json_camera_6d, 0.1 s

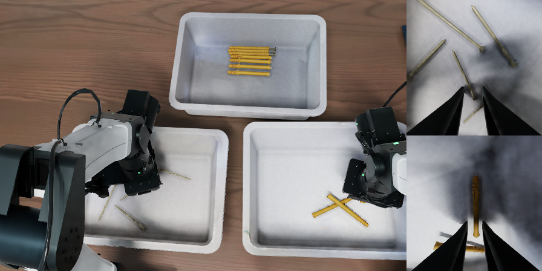R 318 110 852, 14 30 94, 94 26 -22, 24. L -121 93 904, 3 40 91, -24 -89 40, 30. Camera 873, -10 -38 -92
{"right": {"position": [0.318, 0.110, 0.852], "rotation": [0.312, -0.917, 0.247, 0.940, 0.261, -0.218], "gripper": 0.024}, "left": {"position": [-0.121, 0.093, 0.904], "rotation": [-0.971, 0.226, -0.071, -0.236, -0.886, 0.398], "gripper": 0.030}}

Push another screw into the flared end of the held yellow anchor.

{"right": {"position": [0.318, 0.110, 0.852], "rotation": [0.312, -0.917, 0.247, 0.940, 0.261, -0.218], "gripper": 0.020}, "left": {"position": [-0.122, 0.099, 0.904], "rotation": [-0.972, 0.224, -0.076, -0.235, -0.881, 0.410], "gripper": 0.026}}
